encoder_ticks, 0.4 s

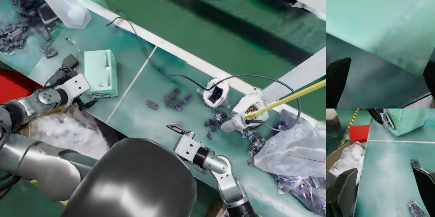R joints -27 -44 44 -23 23 9 43, 154 36 101, -7 94 -34, 100 7 0, 62. L joints 67 90 18 -7 -58 -17 -9, 155 334 41, 59 -12 -80, -45 -87 -20, 82. Camera 110 13 728, 18 11 -98, 54 -84 0
1744,1551,2545,1782,2312,2147,2536,62,2813,3073,2248,1973,1390,1860,1949,82

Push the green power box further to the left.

1744,1551,2545,1782,2312,2147,2536,62,2814,2954,2193,1904,1394,1795,2026,73
